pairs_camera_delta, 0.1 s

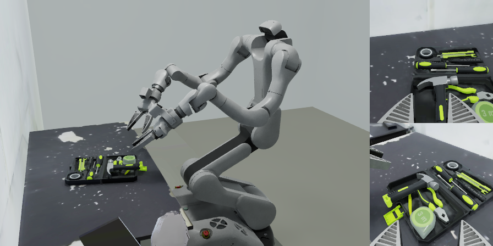R -242 33 1910, -37 81 -44, -88 -16 44, 80. L -218 103 1708, -79 60 14, -10 -35 93, 46. Base. Camera 835, 0 -94 -34

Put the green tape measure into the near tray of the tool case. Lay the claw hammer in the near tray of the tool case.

done
